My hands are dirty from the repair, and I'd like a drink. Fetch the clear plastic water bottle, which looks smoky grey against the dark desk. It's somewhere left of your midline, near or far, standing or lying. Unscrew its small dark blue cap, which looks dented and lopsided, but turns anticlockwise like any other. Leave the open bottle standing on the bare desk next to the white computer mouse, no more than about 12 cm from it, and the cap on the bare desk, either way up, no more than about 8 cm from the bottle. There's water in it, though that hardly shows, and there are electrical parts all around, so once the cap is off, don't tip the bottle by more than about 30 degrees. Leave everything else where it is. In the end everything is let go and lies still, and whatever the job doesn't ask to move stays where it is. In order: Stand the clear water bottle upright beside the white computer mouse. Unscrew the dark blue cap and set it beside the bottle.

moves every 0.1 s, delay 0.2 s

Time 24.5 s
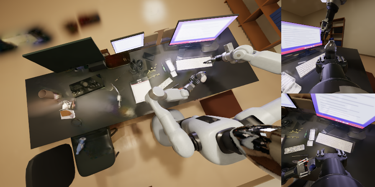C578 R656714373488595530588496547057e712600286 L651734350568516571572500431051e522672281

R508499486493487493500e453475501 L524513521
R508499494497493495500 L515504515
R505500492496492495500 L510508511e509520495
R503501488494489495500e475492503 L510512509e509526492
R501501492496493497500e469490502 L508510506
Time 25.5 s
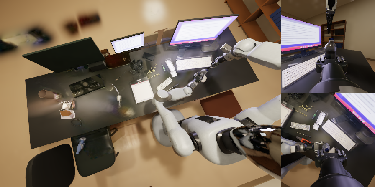C578 R660714360495600508565497576057e685585286 L664743359568511573573499432051e534692279

R503502496498496498500 L498498502
R501502496498495498500e480498501
R501502496498496498500e477498501 Le498509494
R502501496498496497500 Le498511492
R501501496498495498500
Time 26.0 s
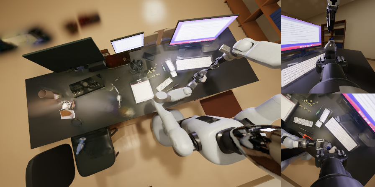C578 R660714357498600503558499581057e675583286 L664744359568511573573499432051e534696276

R500501499499497499500
R499501501
R499501502
R499502502
R499502502
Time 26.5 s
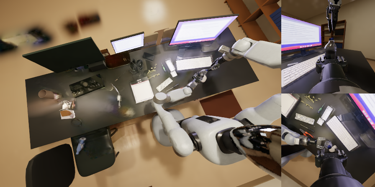C578 R661714355500600500554500584057e672582286 L664744359568511573573499432051e533698275

R499501501
hold
L500503500
L500506500
L500507501
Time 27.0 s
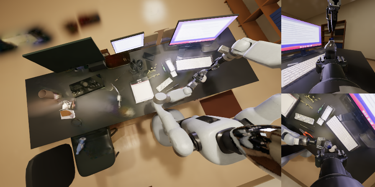C578 R661714355500600500554500584057e671582286 L664744359568511573573499432051e533699274

L501507500e502511493
L501507499e502513492
L499508501
L497511501
L500500500500500500490
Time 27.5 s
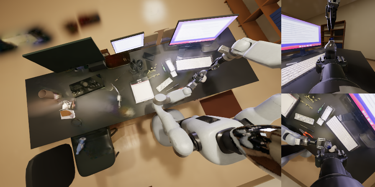C578 R661714355500600500554500584057e671582286 L664746359568510572573499432051e534702273

hold
hold
L499502501
L499502501
R501509499500500500489
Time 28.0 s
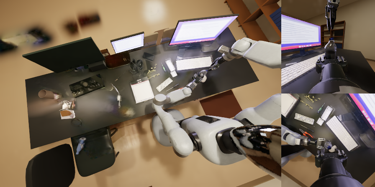C578 R661714355500600500554500584057e671583287 L665746359568510572573499431051e534703272

R503518498500500500489
R502522496499500500493
R501519497
R500513498
R500510499
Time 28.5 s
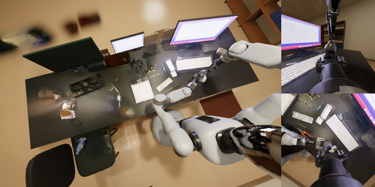C578 R662722355501600501554499584047e671585289 L665746359568510572573498431051e534703272

R500509499
R500507499
R499504499500500500460
R499501500500500500460
R499500500500500500465
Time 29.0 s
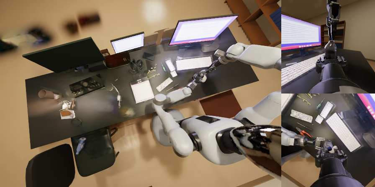C578 R662725355501600501554499584042e672586292 L665746359568510572573498432051e534703272

R499500500500500500472
R499500499500500500472
R499500499500500500472
R500500500500479500490
R500500500500458500490
R499500500500453501490
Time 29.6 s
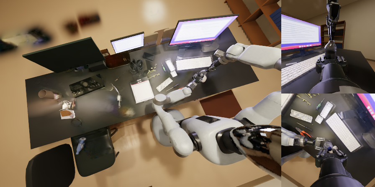C578 R662725355501600501548499588029e672587292 L665746359568510572573498432051e534703272

R500500500500453501490e526505501
R500500500500452500490e531507501
R498500500500453501490
R499500500499453501490
R499500501500453500490
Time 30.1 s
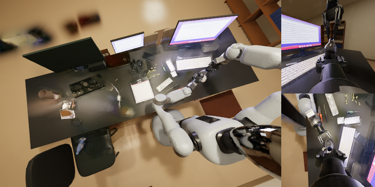C578 R662725354500600501454500589029e681588292 L665746359568510572573499432051e534702272

R499500501500453500490e524508501
R499500501500452501490e536512501
R498500501500466502490
R499499500500480501490
R499496500500482501490 L501499498
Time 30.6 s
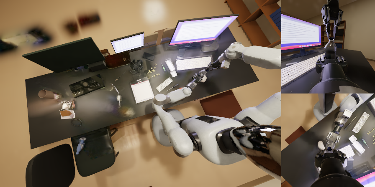C578 R662724354501600500404501530029e689591292 L664746359568510573573499432051e534702272

R499492499500482501490e526510497 L501500498
R498494500500490501490e521508498
R497498500
hold
hold
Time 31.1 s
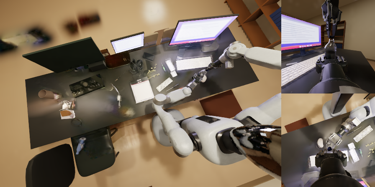C578 R662722354500600500400500503029e698594291 L664746359568510573573499432051e534702272

hold
R503495495501498500490 L500500499500500500539
R505490489502497501490 L500500499500500500539
R507492479504495502490 L500499499500500499533
R510498473506493502490 L500495501501500499514
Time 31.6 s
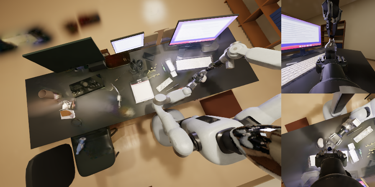C578 R663721353500600501400500501029e700594289 L664747359568511573573499432065e533703272

R510503467506492503490 L495494495e492507491
R509506465506491503490 L489493489e484508488
R506517470505492503490 L484494482
R503526475504493503490 L482490478
R502533484503495502490 L480489475
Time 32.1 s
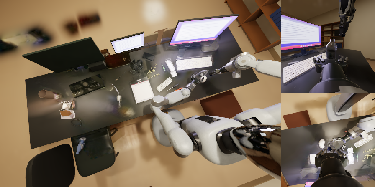C578 R669723339495599514401497485029e718597275 L660746355568510573573499432088e528704268

R499535492501497502490 L479490473e472502480
R498537496500498501490 L480486474e472502479
R499537498501498501490 L481482475
R498533499 L485473479
R498530498500499501490e497513517 L487468482
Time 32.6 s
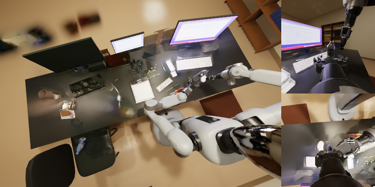C578 R669738336493598518402496479029e726606277 L649742344568511573573499432088e515704261

R499523501 L490472486
R500526500501498500490 L496484493e492500492
R499531502 L500494498e498504495
R499536499500499501490
R500535501
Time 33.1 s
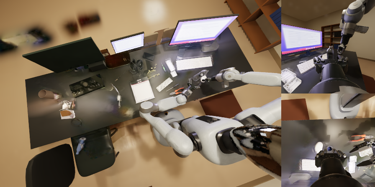C578 R668754337491598520403496475029e725614286 L644732337568510572573499432088e507700256

R501522500
R500518501
R499518504
R500519502
R500515502
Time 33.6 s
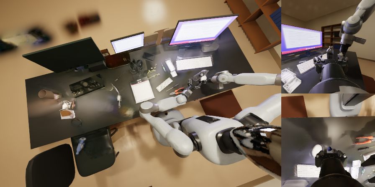C578 R668767337490598519403495475029e722622294 L644731337568510573573499432088e507701256

R500512502e499510506
R500509501e500509504
R500508501
R500507502
R500506502
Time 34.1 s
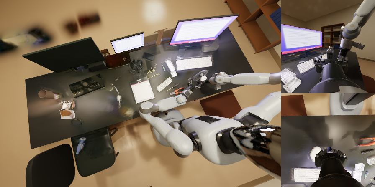C578 R668773337490598519403495475029e721626298 L644731337568510573573499432088e507701256

R500505502
R500506502
R499504502
R499502501
R499500502
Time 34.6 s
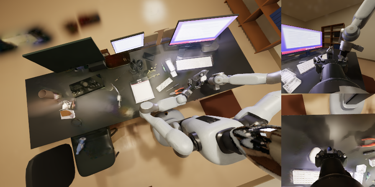C578 R668776337490598519403495475029e720628299 L644731337568510573573499432088e507701256

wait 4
R500500500500500500517
R500500500500500500517
R500500500500500500515
R500500500500500500505
hold
